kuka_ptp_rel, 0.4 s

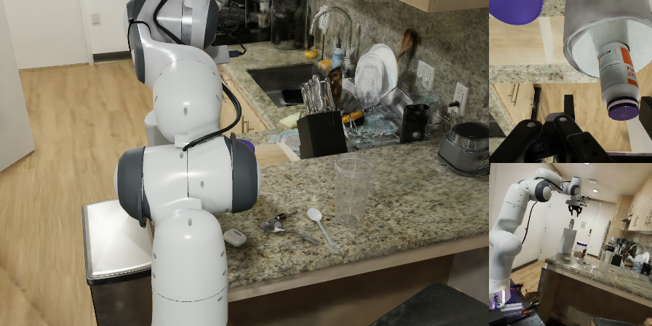R joints 4 9 13 -74 4 115 -13, 684 217 424, 47 25 -85, -46 89 0, 58. Camera -545 -202 912, 85 19 -50, 21 -98 0

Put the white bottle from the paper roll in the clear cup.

PTP_REL {A1 2.36, A2 5.02, A3 0.59, A4 8.42, A5 -2.86, A6 -4.07, A7 2.76}
GRIP(58.0)
